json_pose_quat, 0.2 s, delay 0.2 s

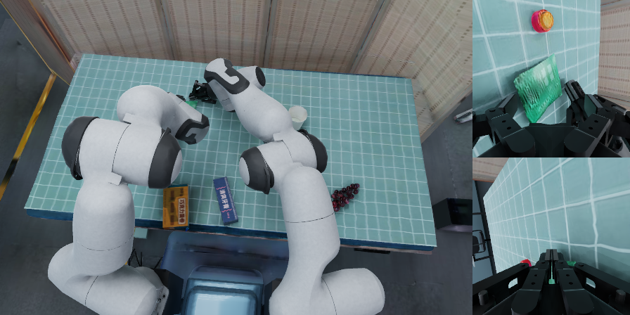R 724 170 28, 12 77 -62, -12 -61 -78, 1. L 632 201 56, 73 -12 -68, 67 -12 74, 85. Camera -28 -44 1160, 40 2 -91, 7 -100 1
{"right": {"position": [0.724, 0.170, 0.028], "rotation": [0.434, -0.897, 0.082, -0.027], "gripper": 0.001}, "left": {"position": [0.632, 0.201, 0.056], "rotation": [0.305, 0.699, 0.591, 0.262], "gripper": 0.085}}

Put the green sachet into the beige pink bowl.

{"right": {"position": [0.729, 0.171, 0.019], "rotation": [0.437, -0.896, 0.078, -0.034], "gripper": 0.000}, "left": {"position": [0.632, 0.200, 0.045], "rotation": [0.308, 0.702, 0.586, 0.262]}}
